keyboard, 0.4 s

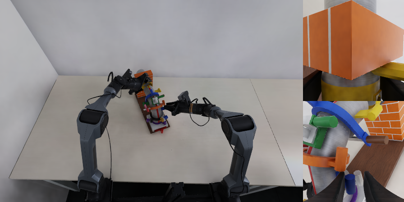R 87 810 526, -87 36 34, 48 42 77, 24. L -35 770 653, 60 62 50, 60 -77 22, 66. Camera 929, 0 82 57, 100 0 0

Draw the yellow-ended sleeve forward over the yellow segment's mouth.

R> d20 r10 s8 i1 e1 l1 L> x7
